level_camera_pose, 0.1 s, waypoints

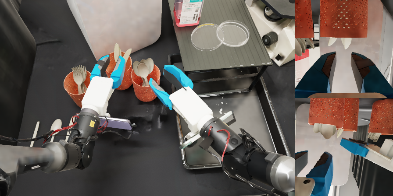R 18 533 346, -57 22 79, -81 1 -59, 31. L -116 567 429, 17 17 97, -98 2 17, 27. Camera 715, -2 89 46, 100 3 0
R504633337443522579419501441031 L471642357517517597402502517027

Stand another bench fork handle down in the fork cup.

R504633337443523579419500441030 L470642342526534590404517521028
